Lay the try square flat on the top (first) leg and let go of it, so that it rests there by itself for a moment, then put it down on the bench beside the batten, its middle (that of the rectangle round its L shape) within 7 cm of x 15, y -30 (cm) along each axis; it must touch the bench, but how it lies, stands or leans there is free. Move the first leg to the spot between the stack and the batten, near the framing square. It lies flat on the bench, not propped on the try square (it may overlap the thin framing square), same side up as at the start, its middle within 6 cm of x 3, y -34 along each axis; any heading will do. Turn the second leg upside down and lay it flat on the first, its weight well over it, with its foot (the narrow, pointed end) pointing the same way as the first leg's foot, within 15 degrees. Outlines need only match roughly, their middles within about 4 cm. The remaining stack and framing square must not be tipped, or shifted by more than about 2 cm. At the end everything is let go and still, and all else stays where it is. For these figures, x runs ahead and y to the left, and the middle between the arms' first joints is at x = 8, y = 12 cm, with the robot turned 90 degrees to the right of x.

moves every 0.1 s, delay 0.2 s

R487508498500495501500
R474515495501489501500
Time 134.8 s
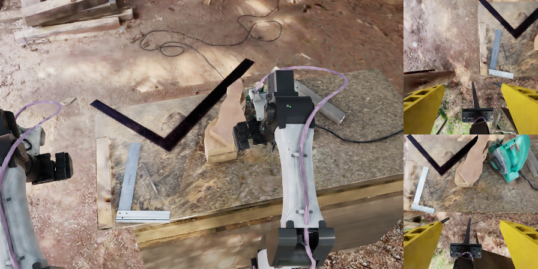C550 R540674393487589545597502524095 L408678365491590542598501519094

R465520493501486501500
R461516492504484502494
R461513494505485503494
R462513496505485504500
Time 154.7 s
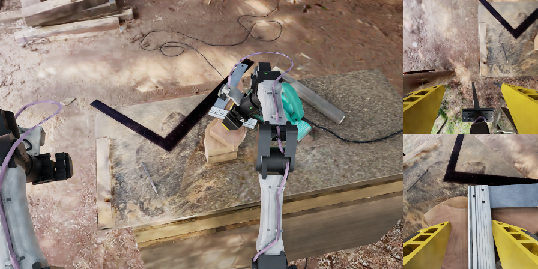C550 R524720452441579517540511591066 L408678365491590542598501519094

R504481520512500496500
R503490517511500496500
R503491519511500496500
R503491520512499497500
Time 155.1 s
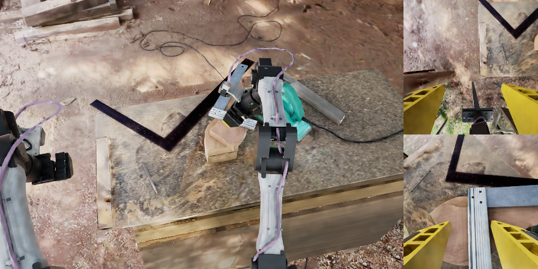C550 R525717451442580515540512591066 L408678365491590542598501519094

R502490521513499497500
R501490521512499498500
R501492518511499498500
R501493515509499499500
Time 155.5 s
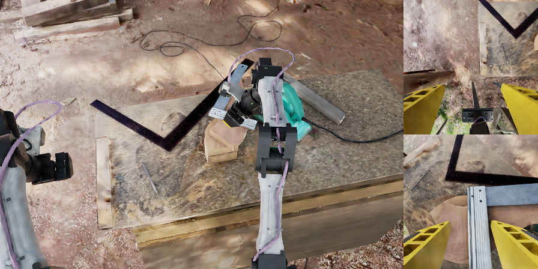C550 R525717452443581516541511591066 L408678365491590542598501519094

R500498510506499499500
R500499506503499500500
R500500503
hold
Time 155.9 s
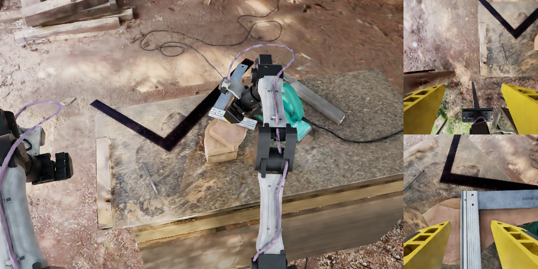C550 R525715455444580522540503591066 L408678365491590542598501519094

R500502499
R500502499
R500501499
R500501499
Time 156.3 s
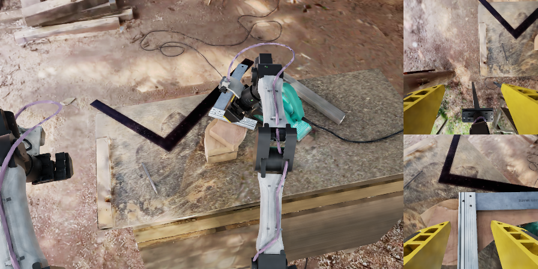C550 R525714456445580523540501592066 L408678365491590542598501519094

R500499498
R500499497
R500498498
R500498498
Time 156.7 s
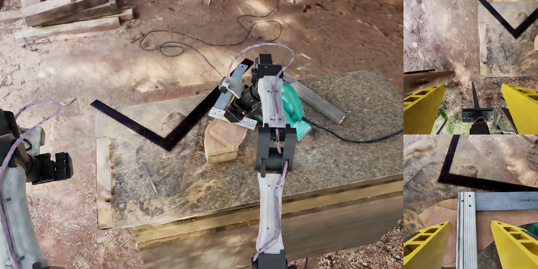C550 R525715457445580523540502592066 L408678365491590542598501519094

R499502497
R499505497
R498508495
R498500497
R498492499505500500500
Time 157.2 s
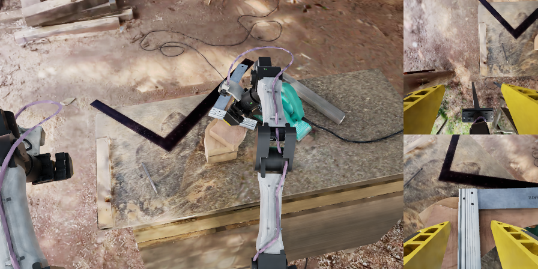C550 R525719455444581519540506592066 L408678365491590542598501519094

R497494499504500500500
R497495498503500500500
R497495498
R497495498
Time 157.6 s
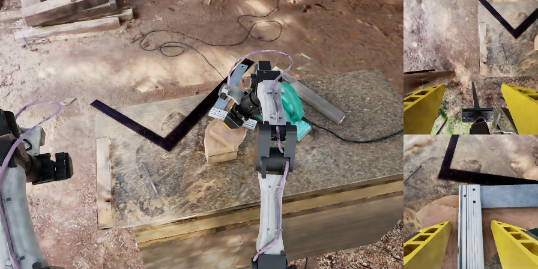C550 R525721454444580520540505592066 L408678365491590542598501519094

R497495498
R497495498
R497495498
R497495498
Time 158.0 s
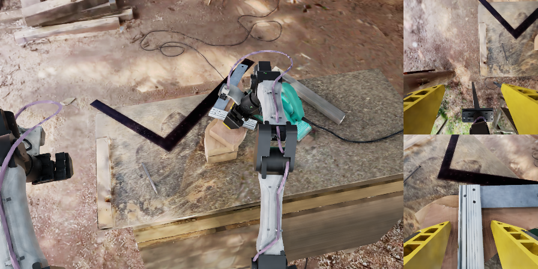C550 R525721454444580521540504592066 L408678365491590542598501519094

R498495498
R498494498
R500495499
R501495500
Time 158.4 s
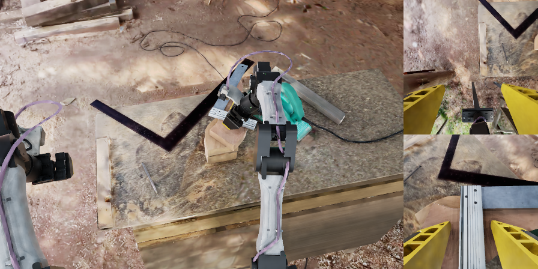C550 R524721454444580521539504592066 L408678365491590542598501519094

R502495500
R502495500
R502496500
R502498501
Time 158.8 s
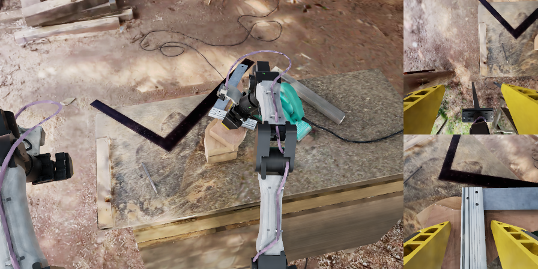C550 R524720454444580521539503592066 L408678365491590542598501519094

R502499501
hold
hold
R500500501500500500460
R500500501500500500460
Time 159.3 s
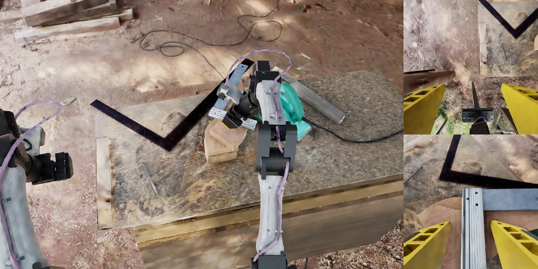C550 R524720454444580521539503592066 L408678365491590542598501519094

R500500501501500500460
R500500501501500500465
R500500501500500500465
R500501499500500500465
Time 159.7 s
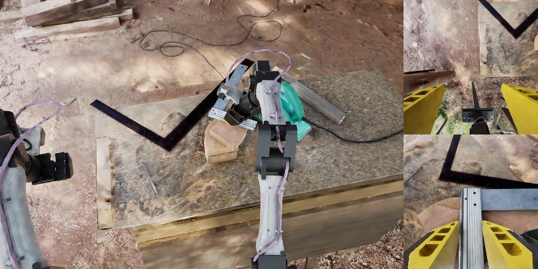C550 R524720454444580521539503592036 L408678365491590542598501519094

R500486500
R500471500
R500471501
R499485503
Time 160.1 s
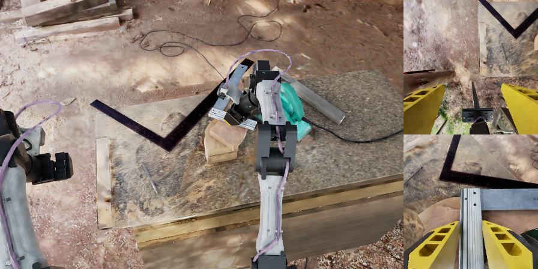C550 R524718453444580521540504592036 L408678365491590542598501519094

R499508499497499500490
R499517499495499500490
R500516502497499500490
R500512504
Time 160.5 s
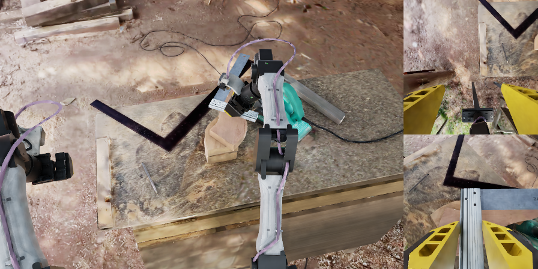C550 R524709453444580523540502592036 L408678365491590542598501519094

R500505504
R500497504
R500493504503500500490
R500494503503499500490
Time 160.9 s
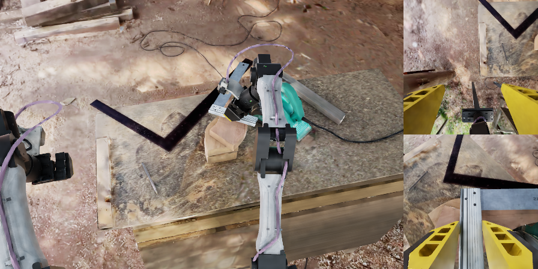C550 R524714453444581519540506591036 L408678365491590542598501519094

R500497502
hold
hold
R499502499
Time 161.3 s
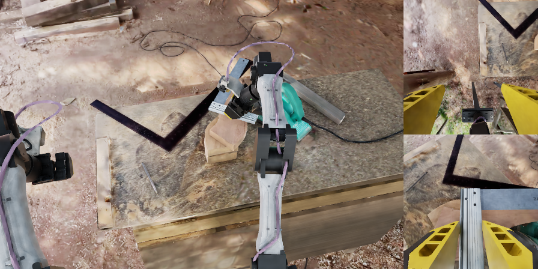C550 R524712454444580521540503592036 L408678365491590542598501519094

R499502499
R499502499
R500502499
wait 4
R489501488499498500490
R478502477499496500490
R470497468501494500490
R473479478506495501490
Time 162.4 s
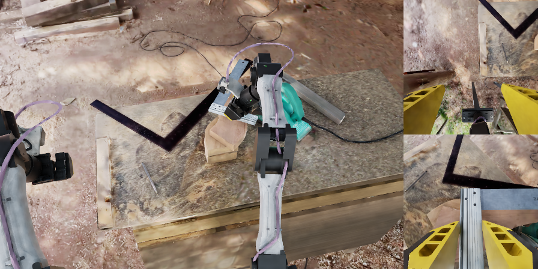C550 R524715453444581519539505592036 L408678365491590542598501519094

R470476474505494501490
R471479476505495501490
R470481470505494501490
R478478480506496501490
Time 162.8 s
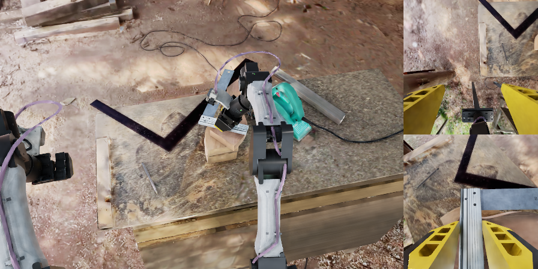C550 R515718443444582512531507595036 L408678365491590542598501519094

R476475481508496501490
R474476480508496502490
R471480472507495502490
R477480479506496501490
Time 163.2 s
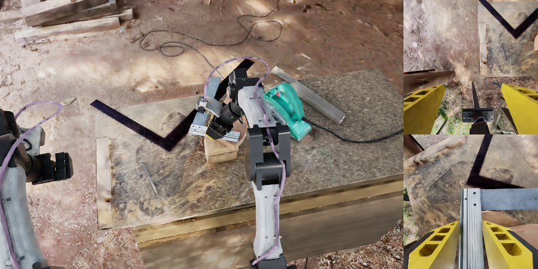C550 R507717435443582508525508596036 L408678365491590542598501519094

R475480480507496501490
R475482479507496502490
R472485472506495501490
R479483479505497501490
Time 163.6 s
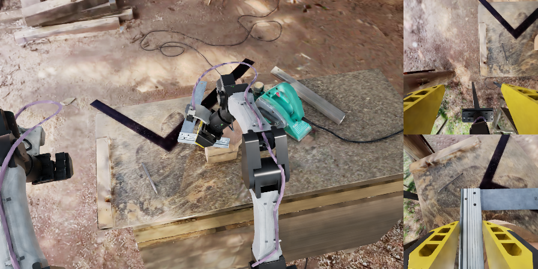C550 R498717426442581504518507598036 L408678365491590542598501519094

R477485480506496501490
R477489479507497501490
R474493473506496501490
R480491481506497501490
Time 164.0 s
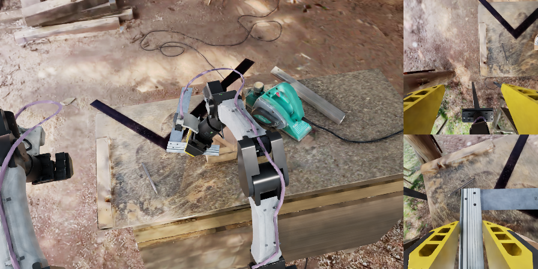C550 R490717417441581500511508599036 L408678365491590542598501519094

R478492483507497502490
R478496483507497502490
R475501477506496501490
R480496485506497501490
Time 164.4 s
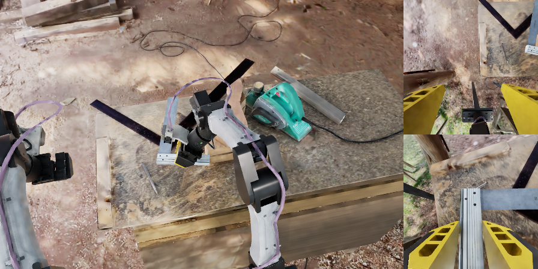C550 R482720409442581496504508600036 L408678365491590542598501519094

R478498485507497502490
R479500486507497502490
R477506481507497502490
R482501487507498502490
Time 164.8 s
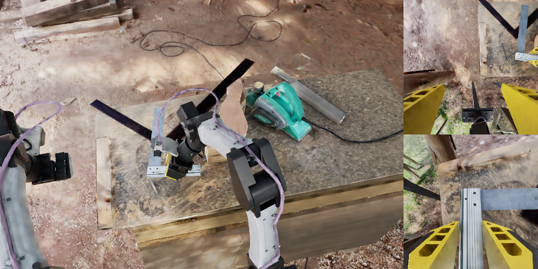C550 R475724401442581492498509600036 L408678365491590542598501519094

R479501486507497503490
R477500488508497503490
R474504484508496503490
R479501489507498503490
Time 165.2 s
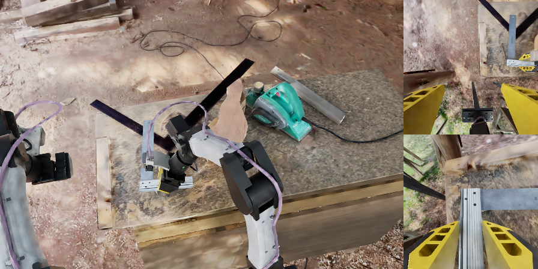C550 R469730393443582488491509599036 L408678365491590542598501519094

R478504487506497503490
R478507489506498503490
R477511487506497502490
R480511489505498502490
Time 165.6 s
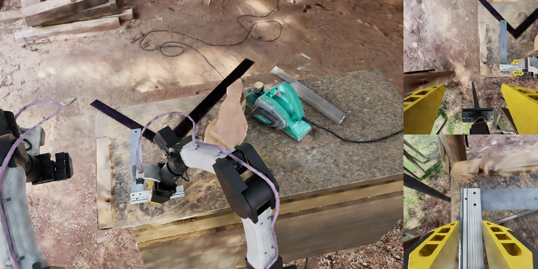C550 R462735385443581485484507599036 L408678365491590542598501519094

R484514493504499501490
R489516499504501501490
R492517502504502501490
R494515503504502501490
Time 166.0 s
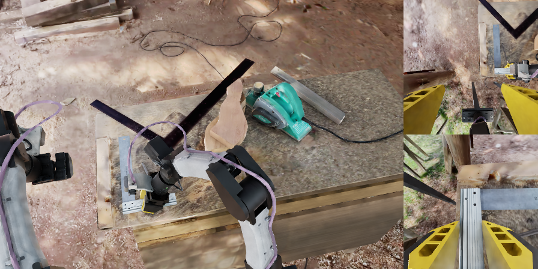C550 R457738380443581483479506598036 L408678365491590542598501519094

R493512502504501501490
R493509503504501501490
R493508503504501501490
R494508502503501501490
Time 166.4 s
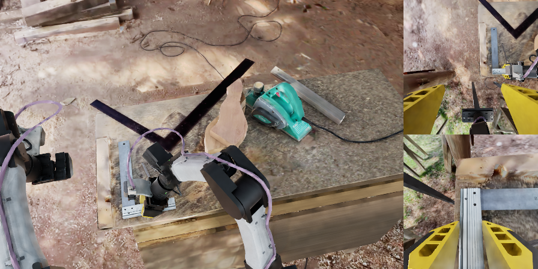C550 R456743379444581483479505598036 L408678365491590542598501519094

R495509501503501501490
R496507501503502501490
R497505502503502501490
R498503503
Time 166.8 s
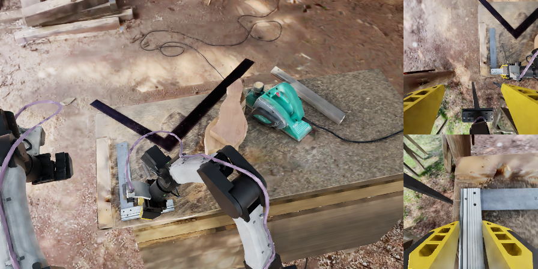C550 R455746379443581484478504597036 L408678365491590542598501519094

R498502503
R498501503
R499501503
R499501502
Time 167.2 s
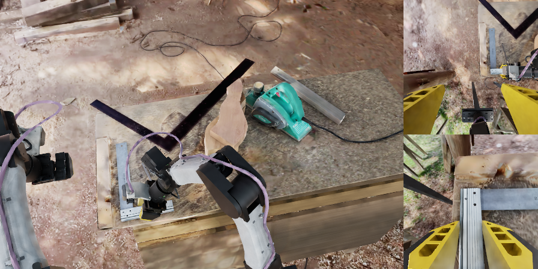C550 R454746379443580484478504598036 L408678365491590542598501519094

R500501502
hold
hold
hold
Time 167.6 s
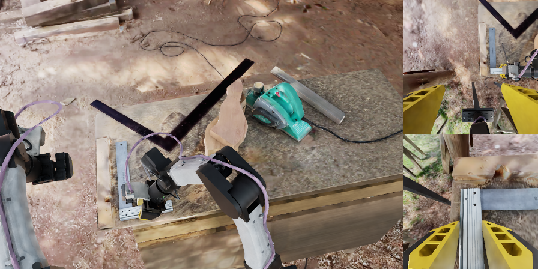C550 R454746379442580486479502598036 L408678365491590542598501519094

R502501500
R502501500
R502501500
R502501500
R502501500
R502501500500500499531
R502501500500500499531
R502500500500500499527
R500499498
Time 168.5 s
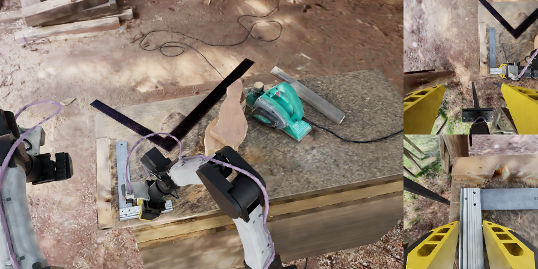C550 R454746380442581487480501598052 L408678365491590542598501519094

R500499497
R500499497
R500499497
R500478497498502500500
R499457497498504501500
R504448507500512502500
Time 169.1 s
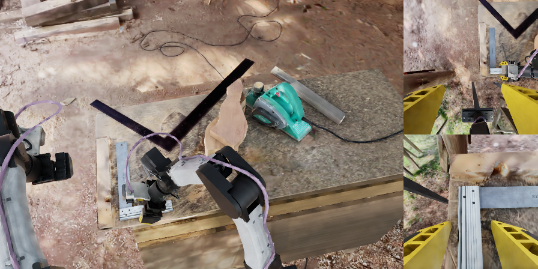C550 R454747380443581488480501598066 L408678365491590542598501519094

R507445520502519503500
R516459531502523502505
R523475538501525501505
R523485538501522500500
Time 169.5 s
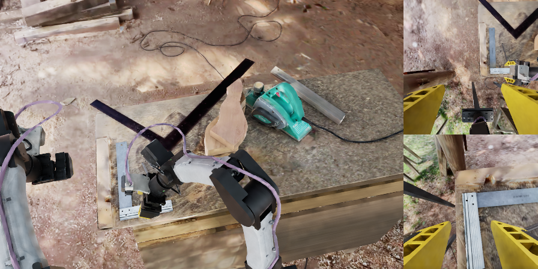C550 R456732381440580494492501600068 L408678365491590542598501519094

R524486538501522500500
R524484537502521501500
R521484533502519501500
R523482536503520502500
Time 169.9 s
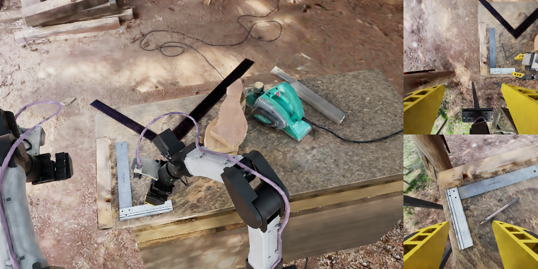C550 R464730392441581506513502599070 L408678365491590542598501519094

R524481537503521502500
R521481535503519502500
R522479539504520502506
R522476541505521502506
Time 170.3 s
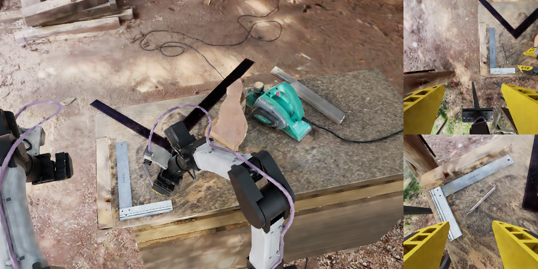C550 R471728399443581516529502596070 L408678365491590542598501519094

R520475539505520503500
R522474541505521503500
R524473542505522503500
R521473540506519502500
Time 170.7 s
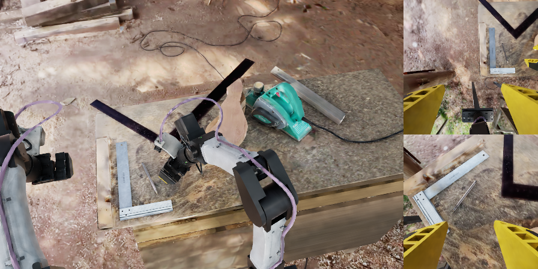C550 R478726408448581526546502589076 L408678365491590542598501519094

R523474542506520502505
R525477542505521502505
R523481538504520501500
R525485540503521501500
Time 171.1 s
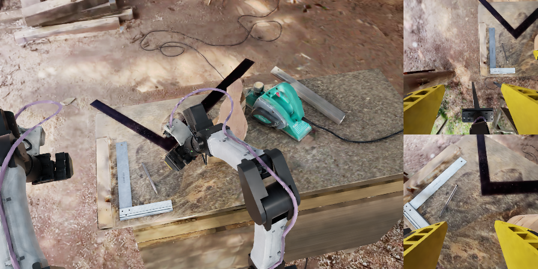C550 R485721418452580537562500579079 L408678365491590542598501519094

R526489542502522501500
R525493539502520500500
R528494541502522500500
R529493542502523500500
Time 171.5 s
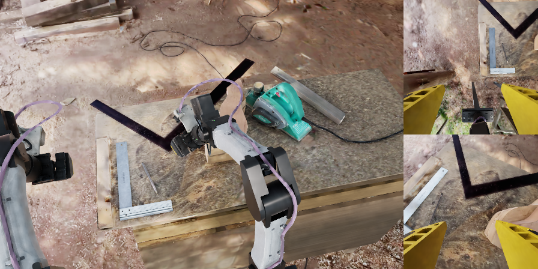C550 R492716428459578547575499566081 L408678365491590542598501519094

R525492539502521501500
R528493541503522501506
R530495541503522501506
R527496539503520500500
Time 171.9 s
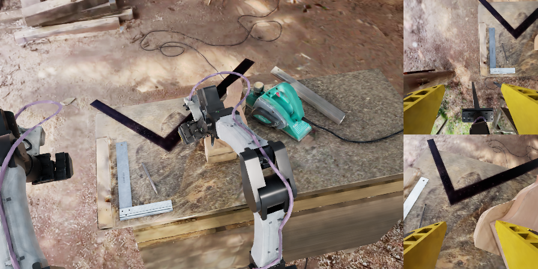C550 R500715438470578555587500549083 L408678365491590542598501519094

R530497541503522500500
R531497542503523500500
R529496538503521501500
R532497539503522501500
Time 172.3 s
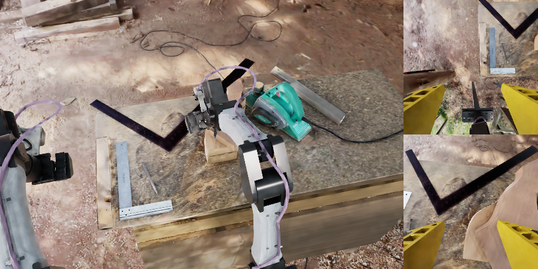C550 R507715448480577560595500532086 L408678365491590542598501519094

R534497540502523500500
R530497538502521500500
R532499538502522500506
R532501534502522500506
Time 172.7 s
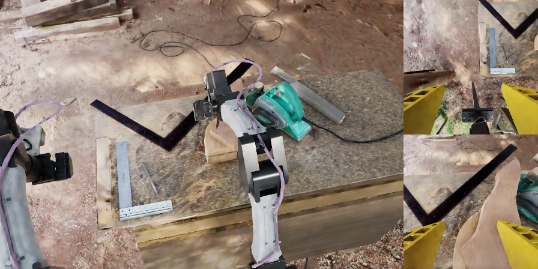C550 R514714457489577563599500516086 L408678365491590542598501519094

R531501533502521499500
R525501524502516499500
R522502520501514499500
R520501518501513499500
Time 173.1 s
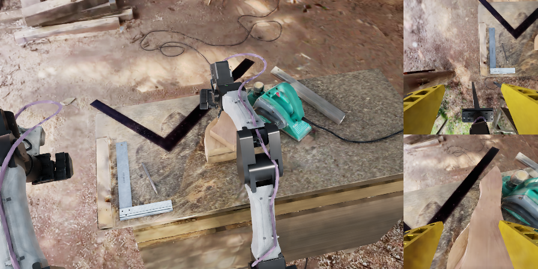C550 R521714467501576565600501498092 L408678365491590542598501519094

R520500521502513499500
R520502518502512499500
R519503515501511499500
R518503514501510499500
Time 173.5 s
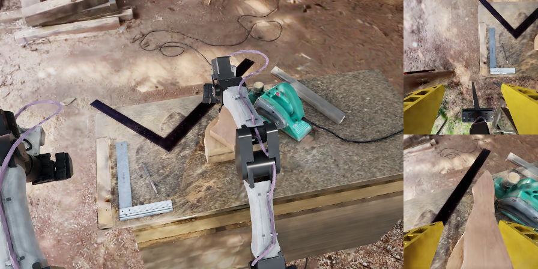C550 R524713471506576565599501489092 L408678365491590542598501519094

R516502514502509498500
R516502514502509498500
R516503514501509498500
R514502512502508498500
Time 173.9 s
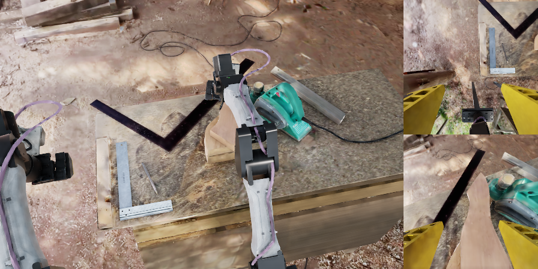C550 R526714473509576564599502484092 L408678365491590542598501519094

R513503509501507498500
R512504506501505498500
R510503507501505498500
R510502507502504498500
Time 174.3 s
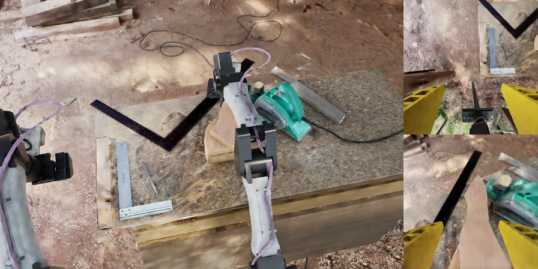C550 R528714475511576564598501481092 L408678365491590542598501519094

R510502507502504498500
R509502506502504499500
R506501506502503499500
R502499505
